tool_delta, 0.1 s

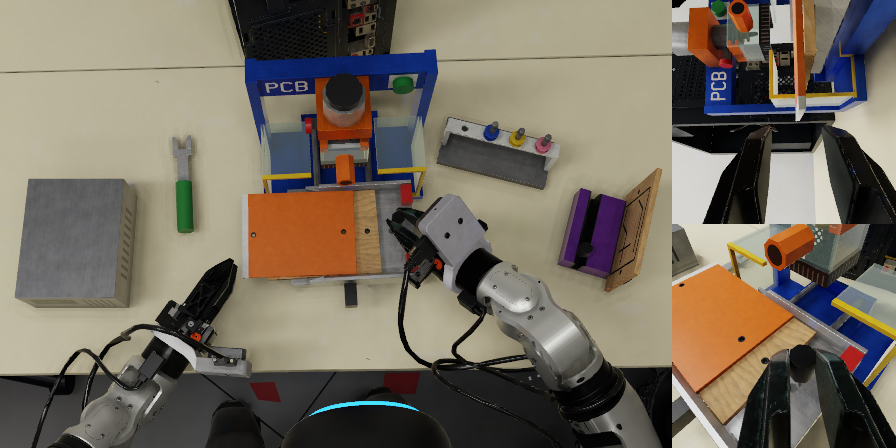R 71 826 246, -67 40 62, 68 0 73, 14. L -123 859 196, 55 -2 83, 0 100 2, 29. Camera 938, 0 96 28, 100 0 0

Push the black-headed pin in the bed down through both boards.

R505498499502502500486 L497502502498497499471
